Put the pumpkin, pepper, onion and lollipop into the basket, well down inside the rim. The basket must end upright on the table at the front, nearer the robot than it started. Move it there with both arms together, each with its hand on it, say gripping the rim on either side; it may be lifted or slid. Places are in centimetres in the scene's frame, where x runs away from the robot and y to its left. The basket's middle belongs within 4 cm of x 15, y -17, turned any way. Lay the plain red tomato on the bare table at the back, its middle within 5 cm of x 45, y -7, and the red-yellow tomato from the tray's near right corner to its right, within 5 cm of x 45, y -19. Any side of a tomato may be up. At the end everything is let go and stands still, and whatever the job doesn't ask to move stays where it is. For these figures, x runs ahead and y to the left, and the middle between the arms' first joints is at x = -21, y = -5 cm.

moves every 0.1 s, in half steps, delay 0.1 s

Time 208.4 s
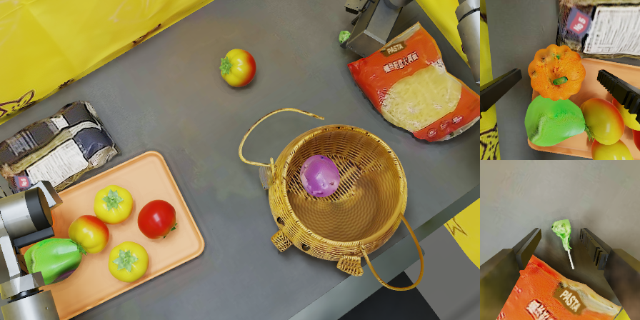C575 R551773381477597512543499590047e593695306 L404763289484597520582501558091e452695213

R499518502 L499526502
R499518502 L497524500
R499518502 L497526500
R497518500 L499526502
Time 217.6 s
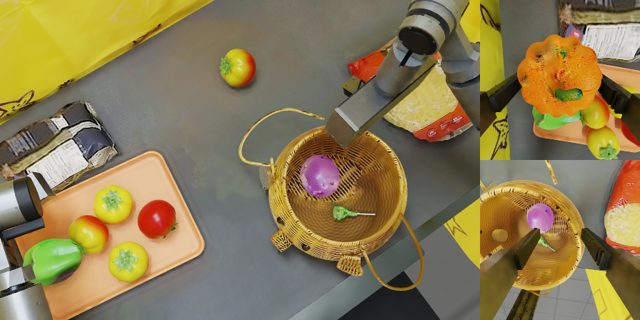C575 R548739325495600496579507561049e600705306 L404754289484597519582502558073e451691215

R612498632507566500500e540510523
R602502598506552499500e533508516
R567502554502532497500e520504509
R528502520501512498500e508502506
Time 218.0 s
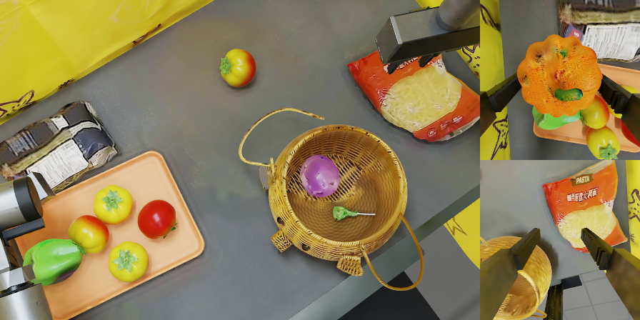C575 R569738350495600503597504522049e607707310 L404754289484597519582502558073e451691215

R505500503
hold
hold
hold
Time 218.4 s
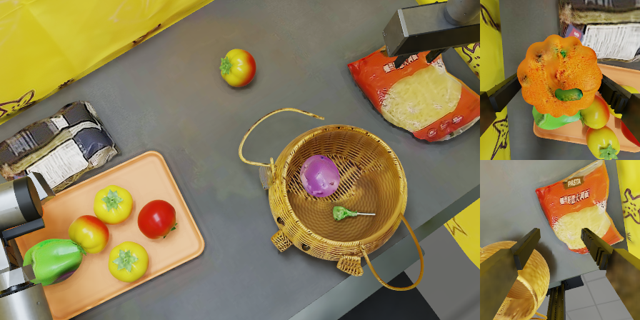C575 R571738352495600504598504519049e608707310 L404754289484597519582502558073e451691215

L515496513500506500490e504498505
L562486548504522498490e512494514
L626472588508544496490e526492523
L691460614511564495490e540490533
L746448619515578493490e550486540
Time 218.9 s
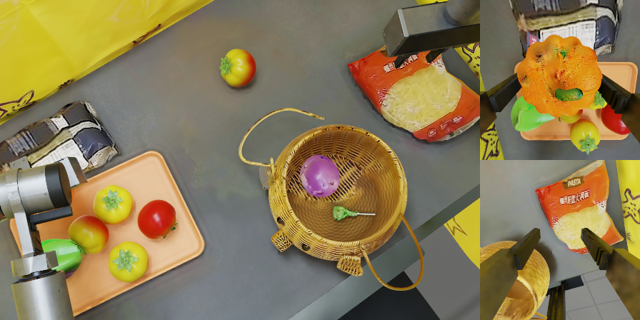C575 R571738352495600504598504519049e608707310 L422750302491596525593498538073e454689218

L793440601515588493490e559484541
L821438564515596493490e563480542
L828440520512598494490e566476539
L812446477509594494490e565474536
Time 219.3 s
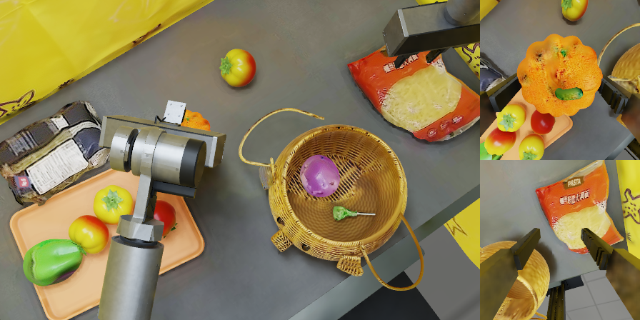C575 R571738352495600504598504519049e608707310 L485738319517593533596493471072e467685227

L778452445508586496490e563476529
L724466428507572497490e551480521
L663478428504556498490e538486515
L592488452501532498490e524490507
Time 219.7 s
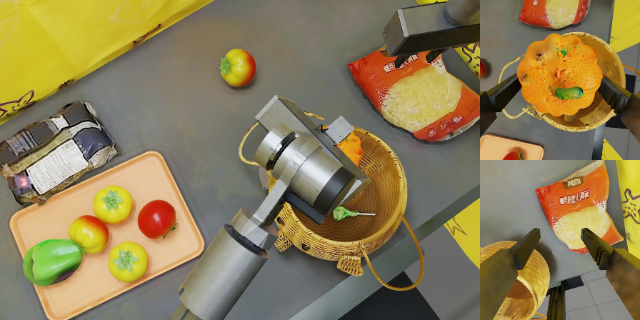C575 R571738352495600504598504519049e608707310 L539729308537590522563493422072e478680233

L534494482500512500490e509496504
L507498497
hold
hold
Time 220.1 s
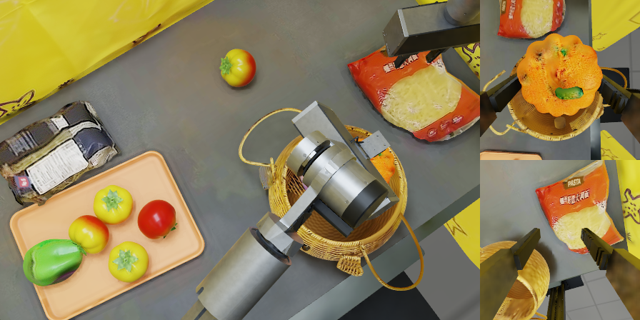C575 R571738352495600504598504519049e608707310 L547727304539590519555494416072e481679234

hold
L501512498500500500507
L503524500
L504528498
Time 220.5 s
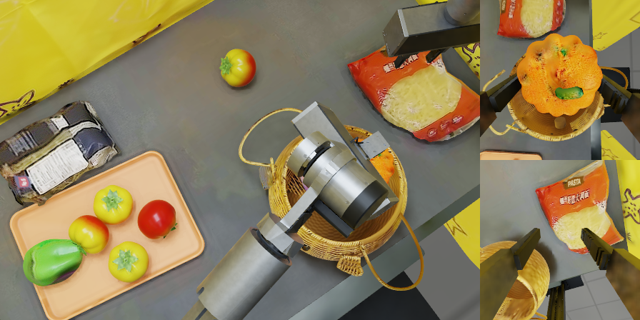C575 R571738352495600504598504519049e608707310 L547728304539590519554494416073e482680234

L503518500500500500507e524532490
L503520500e530536489
L508526496
L505528496
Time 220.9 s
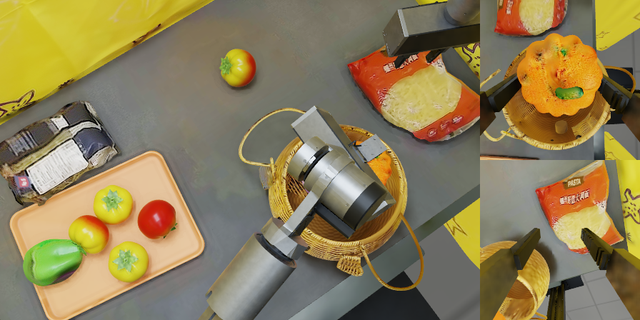C575 R571738352495600504598504519049e608707310 L548734304539590519555494416074e485686232

L504520498
L504518498e520520492
L504524498e524524490
L507528497
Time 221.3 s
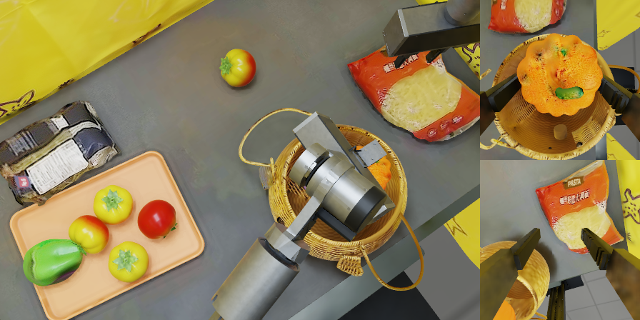C575 R571738352495600504598504519049e608707310 L548738304539590519555494416074e487689230

L503520500
L503518500
L504524498497500500500
L504528498e520516492
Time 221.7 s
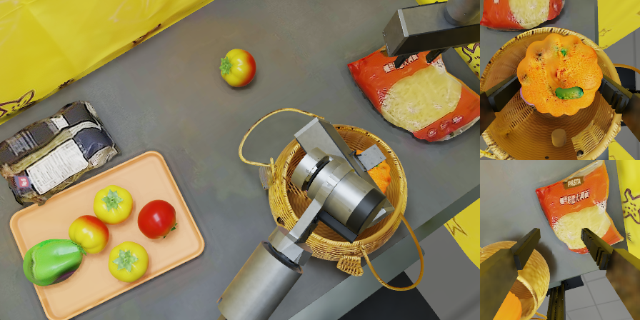C575 R571738352495600504598504519049e608707310 L549744303539591518555493417074e489692229

L503518500e521518491
L507520497
L504526498
L504528498
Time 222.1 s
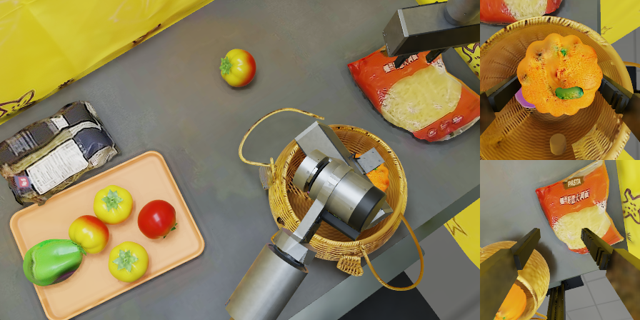C575 R571738352495600504598504519049e608707310 L550748303539591518555493417074e492694228

L504518498
L504518498
L503526500
L504528498e517514493
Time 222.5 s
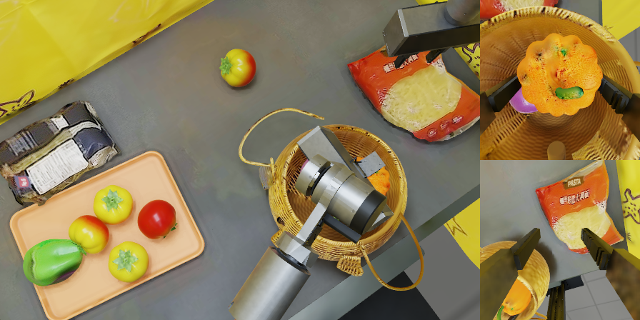C575 R571738352495600504598504519049e608707310 L551752303539590518555493417074e493696227

L504518498e517510493
L504520498
L506524499
L506528499
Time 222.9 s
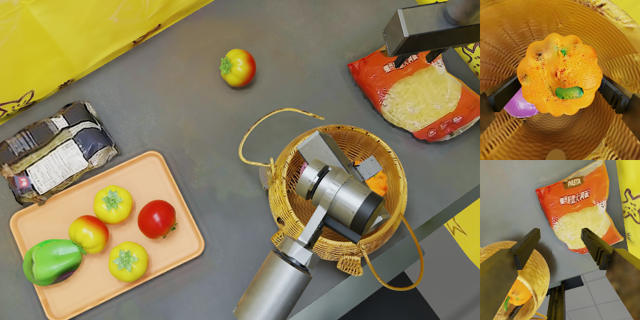C575 R571738352495600504598504519049e608707310 L551757303539591518555493417074e494698225

L503518500
L502518497
L504526498497500500500
L504530498e519504497
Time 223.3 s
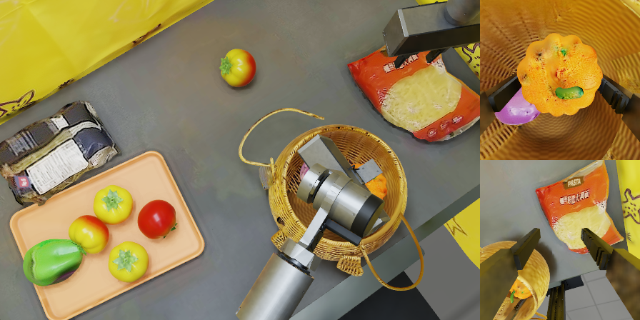C575 R571738352495600504598504519049e608707310 L552762302538591517555493417074e495700224

L504516501e516506494
L503506500500500500518
L501502498500500500518
L500500500500500500510
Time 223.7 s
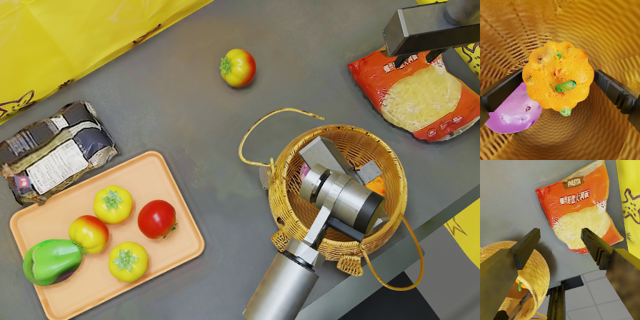C575 R571738352495600504598504519049e608707310 L553765303539591517555492417086e498700224

L500500500
hold
hold
L499488502
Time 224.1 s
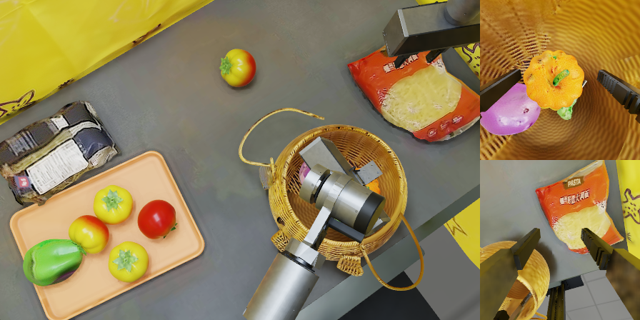C575 R571738352495600504598504519049e608707310 L553765303539591517555492417091e498700224

L496478502
L495474504
L495474504
L497474505
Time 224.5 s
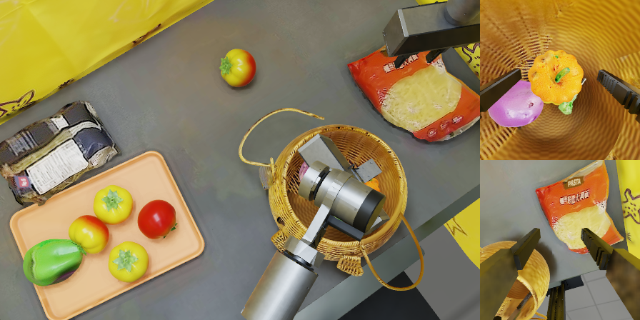C575 R571738352495600504598504519049e608707310 L552761303538591517555492417091e497699225

L497474505
L497474505
L495472504
L495472504
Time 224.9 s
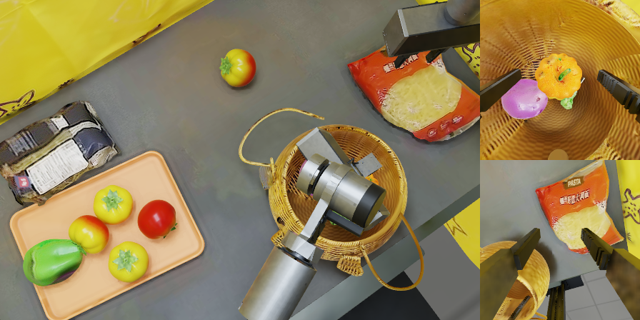C575 R571738352495600504598504519049e608707310 L550755304538591516555492417091e497697226

L498474503
L498474503
L497474505
L495474504
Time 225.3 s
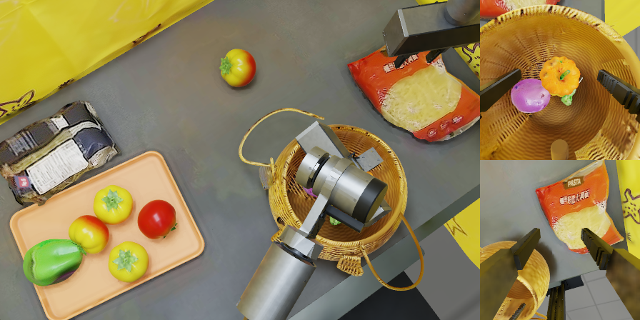C575 R571738352495600504598504519049e608707310 L550751304538591516555492417091e496694228

L495472504
L497472505e485480511
L497474505e482480512
L495474504
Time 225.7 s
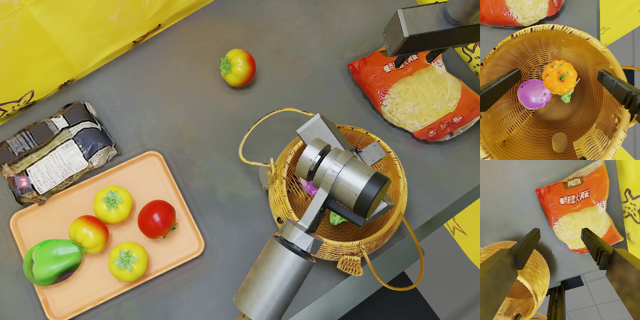C575 R571738352495600504598504519049e608707310 L550744305539591516554492416091e495691230

L495474504
L497474505
L497474505
L497472505
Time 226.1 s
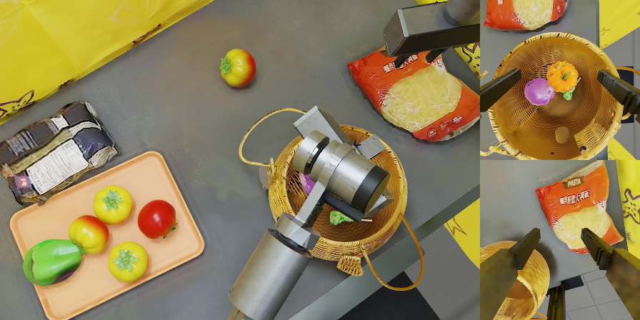C575 R571738352495600504598504519049e608707310 L548738306538591517555492417091e493687231

L495472504
L495472504e483478510
L495474504e481476509
L495474504
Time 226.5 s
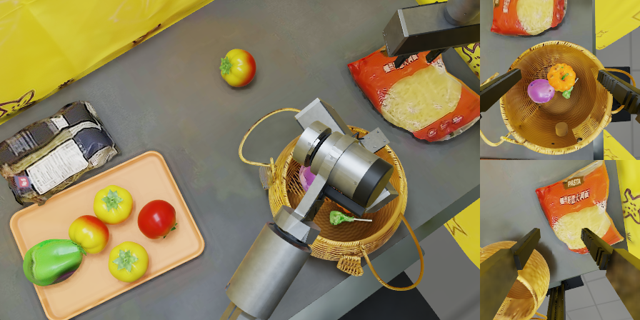C575 R571738352495600504598504519049e608707310 L548733307539591516554492416091e492684233

L497474505
L497474505
L497472505
L495472504
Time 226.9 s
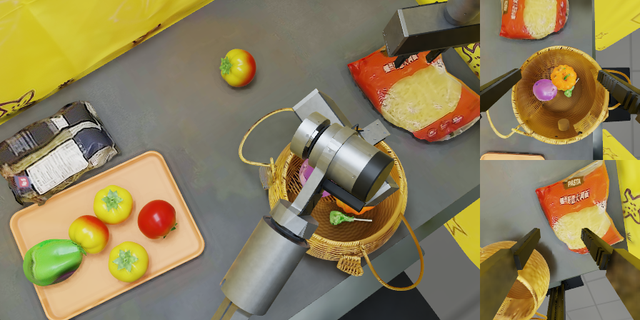C575 R571738352495600504598504519049e608707310 L547727308538591517555493417091e491680234

L496472502e485474507
L499484502e487482505
L498496503
hold
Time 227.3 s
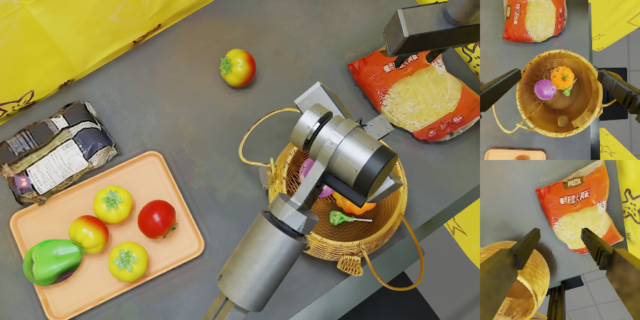C575 R571738352495600504598504519049e608707310 L547723308539591516554492416091e490676236

hold
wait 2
L446532504499498512500e482508497
L305604503493494541500e442520489
L138664476481492572500e396530474
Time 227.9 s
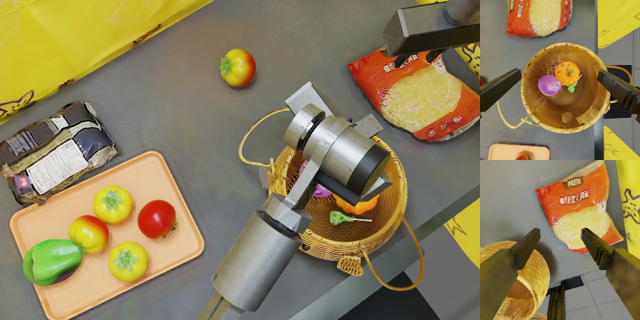C575 R571738352495600504598504519049e608707310 L530732309526595516556499417091e484677234

L248606473484494547500e428520481
L209588428475494553500e419520470
L286558443481498541500e440514478
L221552393470492550500e420514464
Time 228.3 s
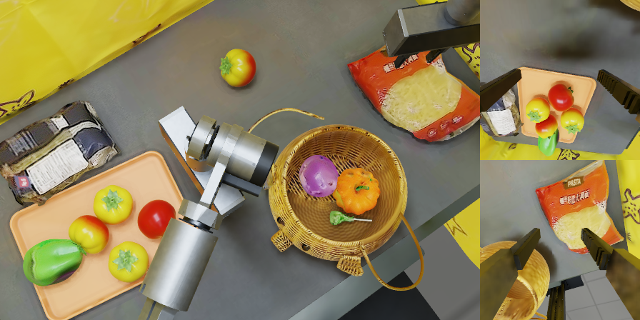C575 R571738352495600504598504519049e608707310 L475753300490599502557508419091e470681230

L310528426479498534500e445508474
L289516394472494537500e440508468
L318502401473498532500e447506470
L395500437485494519500e471502482
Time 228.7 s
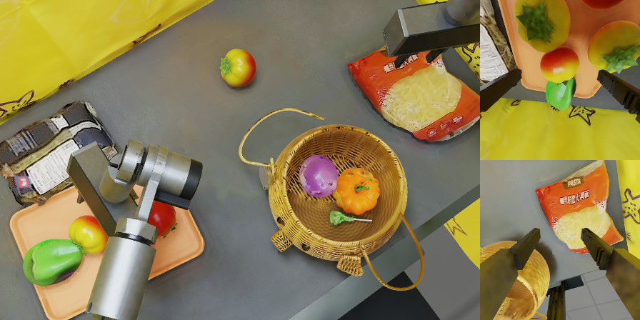C575 R571738352495600504598504519049e608707310 L423759276460589479558507419091e457683224

L484500491
hold
hold
hold
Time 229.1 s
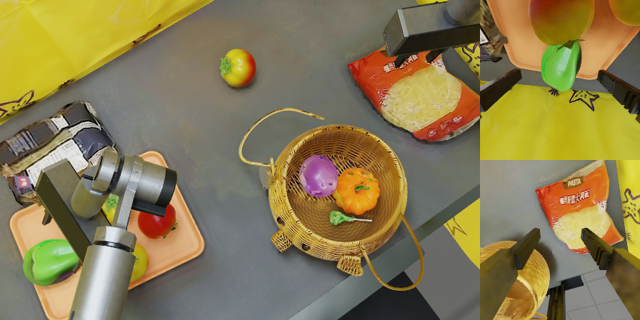C575 R571738352495600504598504519049e608707310 L422759275459589479558508419091e454683222

L492500497501494498500e499496502
L478500490504482501500e498490503
L475500487505478503500e498488503
L487500494502488501500e500492503
hold
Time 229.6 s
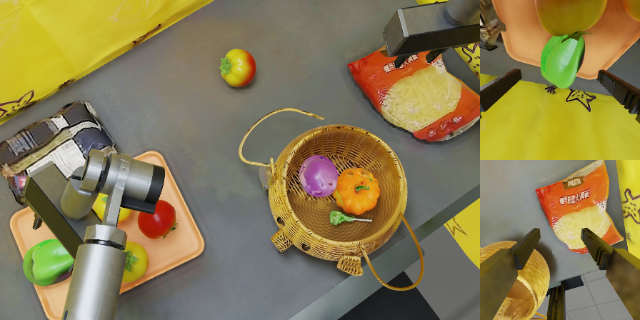C575 R571738352495600504598504519049e608707310 L418759273460589476566510426091e454682223

hold
hold
hold
L497510498498508499500
L495522494494514498500
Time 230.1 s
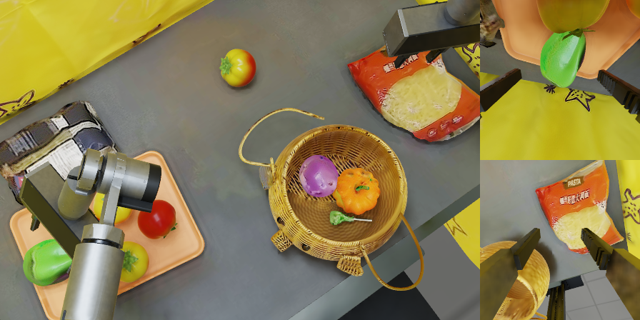C575 R571738352495600504598504519049e608707310 L418759274460589477566510425091e454682223

L492526490492514497500
L493524493495516497500e508530489
L493524493497510498500e510532490
L491526489
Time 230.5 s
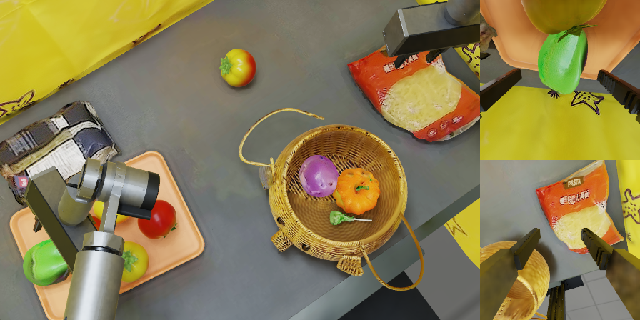C575 R571738352495600504598504519049e608707310 L417764272460589478558506418091e454686221

L490522493
L487522494
L487522494
L489522492e506516495
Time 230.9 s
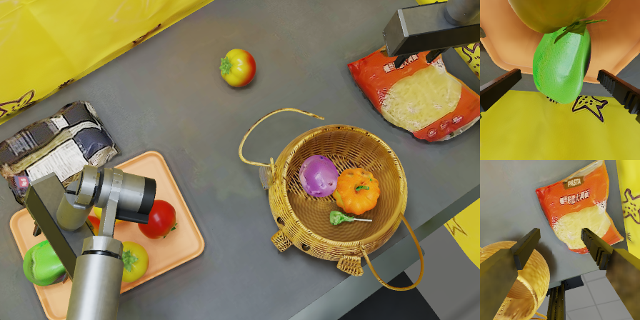C575 R571738352495600504598504519049e608707310 L415768271460589478557505418091e455688220

L489522492e506516495
L489524492
L493512495500502500460
L498502499500500500460
